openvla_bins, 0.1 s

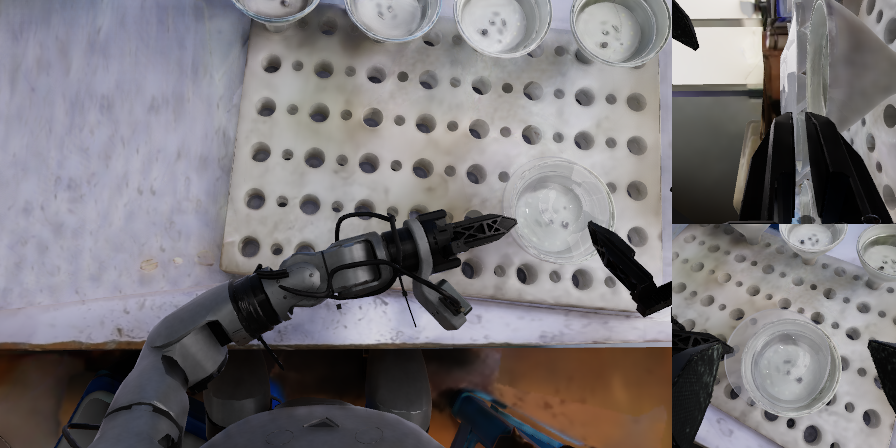R 266 -9 470, -34 -63 70, 92 -36 12, 82. L 179 1 570, 97 -24 9, -5 18 98, 7. Camera 701, 4 -17 -98

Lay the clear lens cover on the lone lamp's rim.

128 128 128 128 128 128 255 128 129 130 128 128 128 0
